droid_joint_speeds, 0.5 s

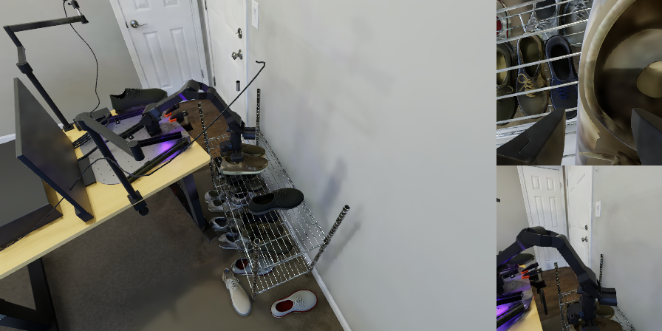R joints -43 150 92 -33 5 169, 302 -300 -153, -7 -5 -100, 53 84 -8, 34. Camera -214 -1031 818, 42 50 -76, 77 -64 0

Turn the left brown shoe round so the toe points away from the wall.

[-0.01, 0.14, 0.06, 0.09, 0.00, 0.01, 0.60]
